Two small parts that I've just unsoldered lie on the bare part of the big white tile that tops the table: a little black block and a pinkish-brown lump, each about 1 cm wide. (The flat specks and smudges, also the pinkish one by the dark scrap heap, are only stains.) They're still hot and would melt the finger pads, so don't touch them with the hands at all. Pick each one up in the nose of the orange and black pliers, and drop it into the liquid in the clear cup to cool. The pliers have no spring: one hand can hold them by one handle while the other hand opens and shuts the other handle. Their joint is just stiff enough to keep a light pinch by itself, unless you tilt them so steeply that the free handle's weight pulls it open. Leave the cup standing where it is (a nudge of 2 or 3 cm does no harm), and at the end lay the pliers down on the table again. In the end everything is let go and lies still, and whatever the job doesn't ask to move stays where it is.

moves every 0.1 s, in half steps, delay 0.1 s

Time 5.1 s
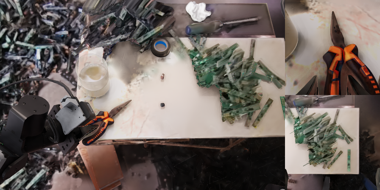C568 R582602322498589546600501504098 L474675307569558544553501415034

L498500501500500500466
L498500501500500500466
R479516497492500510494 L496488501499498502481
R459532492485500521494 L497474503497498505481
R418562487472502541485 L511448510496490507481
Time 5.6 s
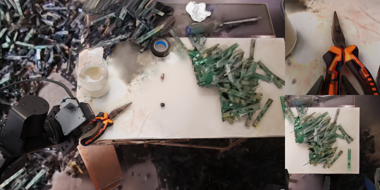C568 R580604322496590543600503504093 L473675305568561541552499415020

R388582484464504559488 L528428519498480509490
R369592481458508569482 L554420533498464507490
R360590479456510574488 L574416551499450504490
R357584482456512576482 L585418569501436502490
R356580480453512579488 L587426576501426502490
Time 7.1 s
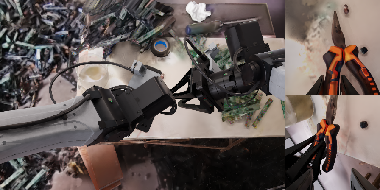C568 R521653313425566497564572475042 L502662315519584551593502463020

R490498494493502506500 L517466524512490491490
R490496494496500507500 L517466524512492493490
R490496494495500505500 L514470521511494493490
R488494495496500507500 L510480514507496496490
R491496496497500505500 L504492507
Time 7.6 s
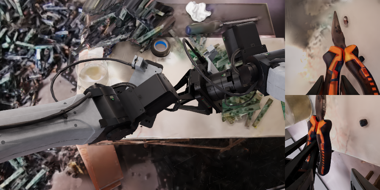C568 R521653313424565497563573473042 L503659317519581555594501466020

R495498497 L503496503
hold
hold
hold
hold
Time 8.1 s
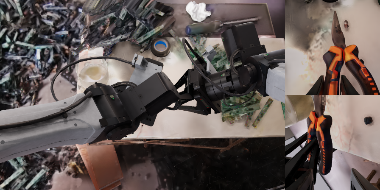C568 R520652312423564496562573472042 L503658318519581556594501467020

R490506501
R479510499501502498500
R470518498500504494500
R468524498498508492500
R474528503495508491500
R480532503494508491500
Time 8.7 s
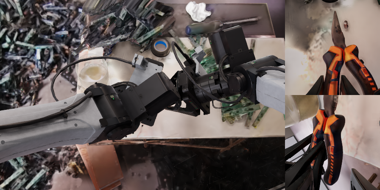C568 R513654312422563497562575475042 L503658318519580556594501467020

R485532504494508491500
R488526503496506493500
R490516503
R491508505501500498500
R493504504502498499494 L503500497
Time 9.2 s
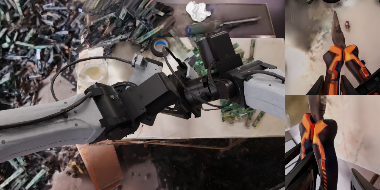C568 R510659312424565498563572471042 L503659318518580557595502468020

R493502504502498499494 L503498497
R495500503502498499474 L503498497
R495498503502498499476 L504496499
R497498505502500499488
R497498505502500499493 L498496501
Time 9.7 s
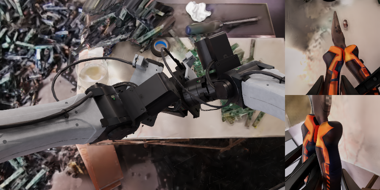C568 R510659312424565497563572472020 L504659318519581556594501467020

R497498505502500499493 L499496502
R497498505502500499493 L498496501
R507498504499492502490 L502496501496504499490
R518498504498486507490 L507498502494510500490
R538498502493474514490 L518498506487522499490
R551498499491466521490 L525498508485530498490
R549504504496466524490 L525506510485532500490
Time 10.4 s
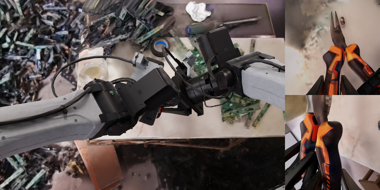C568 R514659311423562483564572472020 L506659317524584548592495462020

R538512504504472524490 L520512507490528501490
R522514506509482518490 L514514507494520502490
R512512507511490511490 L510512506498514501490
R508504506510494506490 L509506504499510498490
R508500506509496502490 L509504502499506498490
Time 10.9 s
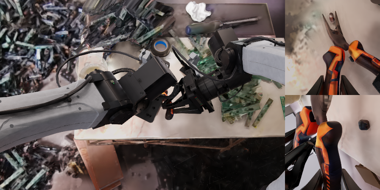C568 R518662311419553473559577476020 L507662318527587542588495453020

R508500506506498500490 L508504500
R506500507506498500490 L507504502
R505500505506498500490 L507504502
R505500505506498500490 L507504502
R505500505506498500490 L506504500
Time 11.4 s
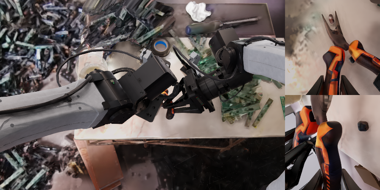C568 R519662311419553474559578477020 L507662318528586542588495452020

R503500503 L506502498
R501498504 L506502498
L503502497
L503502497
L501502498
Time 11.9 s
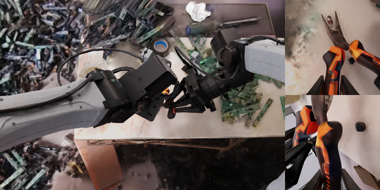C568 R519662312420553474559578478020 L508662319528586542587494452020

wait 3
R500502500 L501506498
R500506500 L499508498499502498490
R501514502 L498516501
R498520501502496501490 L494524500501504498490
R498524499 L493528496
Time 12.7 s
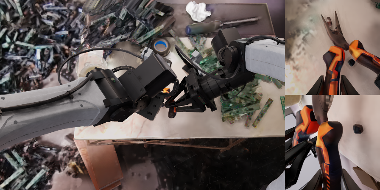C568 R520663313420554475559578479020 L508663320530586542587494451020

R497522495 L488526493
R496518493501496502490 L490522492499502498490
R496514493 L490518492
R495512491 L491516490
R495508491 L491512488
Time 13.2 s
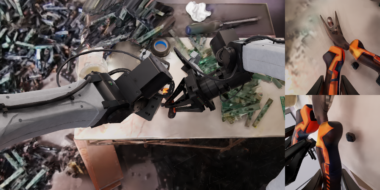C568 R520666313420555474560578482020 L508665321532585542586493449020

R495508489 L491512488
R495508489 L491512488
R495508489 L491512490
R495506489 L491510488
R497502488 L493506489
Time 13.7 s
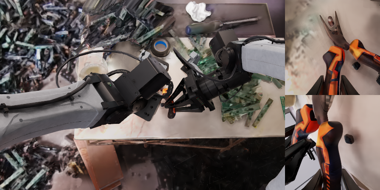C568 R520666313421555474560578482020 L508666321532585543586493449020

R497500490 L493504489
R497500490 L494504491
R495500491 L494504491
R498500492 L495502491
R498498494 L496502493
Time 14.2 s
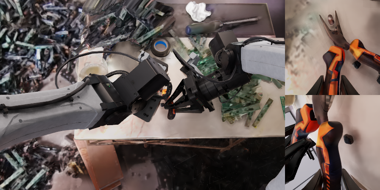C568 R520667313421555474560579484020 L507667320532585542586493449020

R499498496 L497500495
L497500497
hold
hold
hold
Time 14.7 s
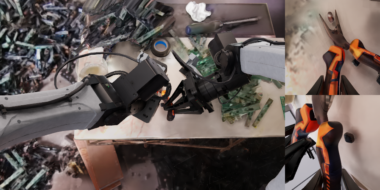C568 R520667312420554473559579483020 L507667319532585541586492450020

R499498498 L499500496
R498496494 L498498494
R498496492 L498498492
R500496492 L498498492
R497496495498510494490 L500498494503494505490
R493494498497518490490 L505496495504486507490
R490492503496524486490 L509494495505478509490
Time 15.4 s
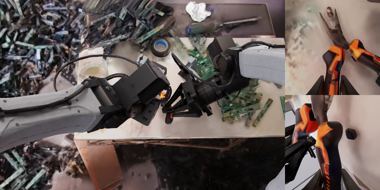C568 R518667310419553474558579481020 L506667317530586541587493451020

R491490506496528485490 L517492502506474509490
R495494514497530482490 L519494509508474508490
R501496520501528479490 L523496515510478508490
R506498523501522481490 L519496518510484506490
R511498524504516484490 L516498521511490503490
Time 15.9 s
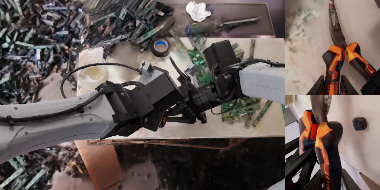C568 R515666307418554481558577471020 L507666314519588543593497463019

R511494524505514486490 L516494523511494501490
R511488524505514486490 L516488521511494503490
R511470524505514488490 L516470523511496503490
R511454526505512488490 L518454522513496503490
R512446528505512488490 L517444524513498503490
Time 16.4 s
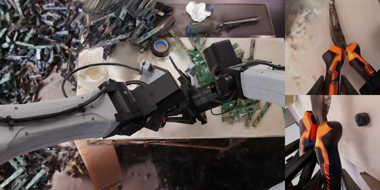C568 R515664307419556481559575470020 L507664313518589541594497465019

R507438535510512491490 L514438529517498502490
R503448536513510494490 L513448534519498501490
R503460536511510495490 L511460534521498501490
R503470534509510495490 L511470532519498503490
R503472534510510497490 L511472532519498503490
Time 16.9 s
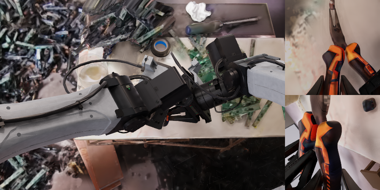C568 R516660306420558481560573469020 L508660312518590540594497465019

R503472534510510497490 L511472532519498503490
R503472534509510495490 L511472532519498503490
R504478530507510496490 L510476528517500502490
R503480526505510497490 L511480524515500502490
R502482524503510497490 L510482522515500502490
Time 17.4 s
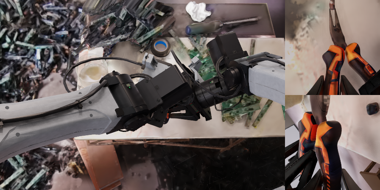C568 R516659308421558483561574471020 L508659314517589542594498466019

R502482524503510497490 L511482524515500500490
R502482524503510497490 L510482522515500500490
R502482524503510497490 L510482522515500502490
R495466522503508497490 L502466522513500503490
R487450520501508498490 L493450520513500501490
R470420520501508498490 L478422518511500501490
R457400518499508498490 L465402516509500502490
R450390515499510498490 L460390513509500502490
R450392513498510499490 L460392513508502500490
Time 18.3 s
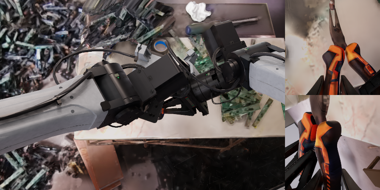C568 R509646307421558481561574471020 L501646313515590542595499468019

R445400512497512497490 L455400510506502500490
R439406512495512497490 L451406509
R425420507493512496490 L439420506504502499490
R419432505491512496490 L430432502502502499490
R408454504488512495490 L421452500500502500490
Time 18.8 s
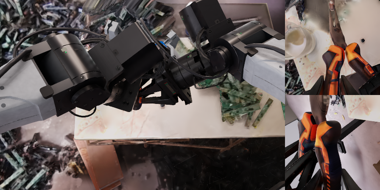C568 R495629305420556478560574470020 L487629311513591540595499469019

R400474506488512495490 L414472502500502500490
R402502505488512495490 L413498500498502501490
R405520502486512493490 L418516495496500499490
R429534506486512493490 L442528499
R449540510490512492490 L461534502
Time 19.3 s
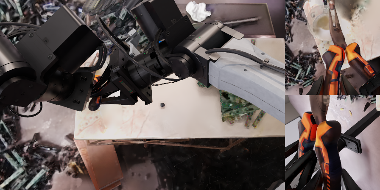C568 R476628302420554475560574468020 L467628308512592536596500470019

R471536516492514492490 L484528509
R482532517492514494490 L494522510
R492524517492514494490 L505516509
R496520518492514494490 L506510509
R496516518492512494490 L509506510
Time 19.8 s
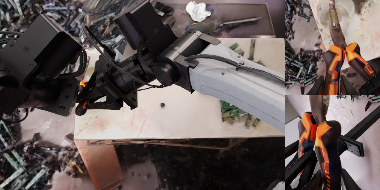C568 R472631302420554475560573468020 L464632308512592536596499470019

R496514518492512494490 L509506510
R496514518492512494490 L509506510
R496514518492512494490 L509506510
R496514518492512494490 L509504510
R496514518492512494490 L509504510
R500514516493508496490 L506506509501506496490
R502514516493504498490 L505506509500510494490
R506514513494500500490 L505506509500514492490
R509510512497494503490 L504502507502518491490
R508506508500490506490 L503498510502520491490
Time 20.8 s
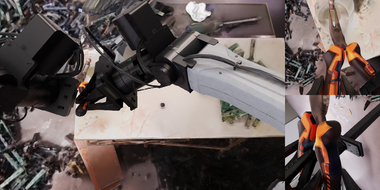C568 R473633302421555473561572466020 L464633308516593534595496468019

R509504510500488508490 L501494510504520493490
R522492506502488508490 L518482506507514494490
R538480504503486505490 L535470501509508494490
R574476499506480507490 L571466494511500495490
R603476497513476509490 L601464492516492498490
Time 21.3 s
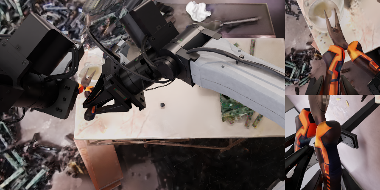C568 R479631299423552462563571469021 L468632305522593531593490464019

R620494499520474511490 L616482492516486500490
R619514503526472514490 L614502492516482500490
R612540507529472515490 L604528495517480502490
R605560507529472517490 L596548495515482502490
R595578506527474516490 L586568496512482505490
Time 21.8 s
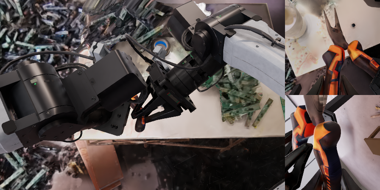C568 R504634294430551450567571479020 L492634299522590538595489470019

R588586503525476516490 L579578495509484504490
R581588501523480515490 L573582495509486502490
R577588500520480513490 L569584494507488502490
R568584498518480512490 L560582492504488501490
R564582498515482510490 L554580492504488501490
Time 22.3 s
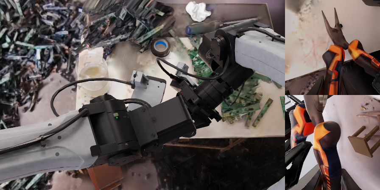C568 R520650292433551445566575489020 L507650297518589543597492476019

R551568499515484510490 L544568494504490501490
R542558501515488510490 L535560499504490501490
R528540505515490510490 L522542505504492501490
R520530505513494509490 L516532506504494501490
R512518507510496508490 L510522508504494501490
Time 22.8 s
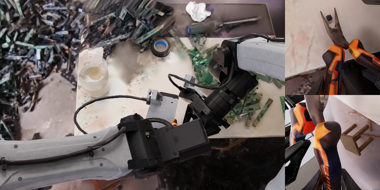C568 R527660291436550442564576495020 L513660295517588544597492479019

R510514506510498506490 L508518508
R508510506508498506490 L506514509
R508508508508498506490 L506514509
R508508508508498506490 L506514509
R506508509508498506490 L505512509
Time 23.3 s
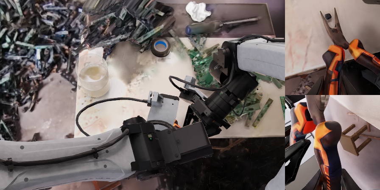C568 R528661291436551442564576497020 L514661295517588544598492480019

R503504505506500507490 L502508508
R501500504503500505490 L500504506
hold
hold
hold
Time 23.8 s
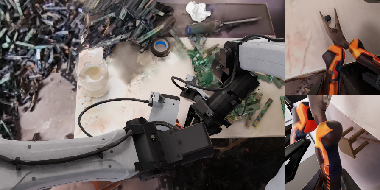C568 R528662292436552443563578500020 L514662295516588546598492481019

hold
hold
R498498499
R498498499
R498498499
R498498499
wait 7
R498504501 L499504498
R498510499501502502490 L498508499500502500490
R498516499 L496514499502504501490
R498522499501500504490 L493520498502506501490
R498522499 L491522498502506501490
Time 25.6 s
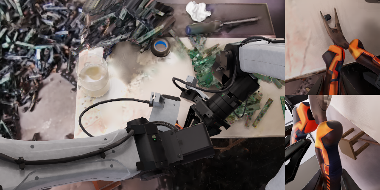C568 R528664292434551445562579499020 L514663295515588545598494480019

R498522499501496504490 L491520498
R499516498 L491516498
R499514498 L491514498
R499510498 L491510498
R500508500 L493506498
